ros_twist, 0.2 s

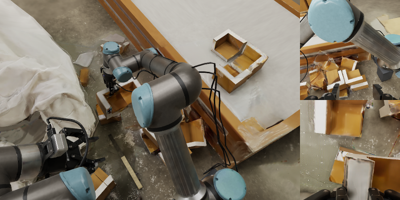R 733 -170 207, 0 20 -98, -100 7 2, 28. L 313 70 636, -12 -72 -68, -95 28 -13, 59. Camera 57 83 1257, 40 -32 -86, -62 -78 0

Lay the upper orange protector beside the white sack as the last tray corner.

right_twist: {linear: {x: -0.010, y: -0.029, z: 0.135}, angular: {x: 0.00, y: 0.00, z: 0.00}}
right_gripper: {position: 0.000}
left_twist: {linear: {x: 0.000, y: 0.000, z: 0.000}, angular: {x: 0.00, y: 0.00, z: 0.00}}
left_gripper: {position: 0.060}
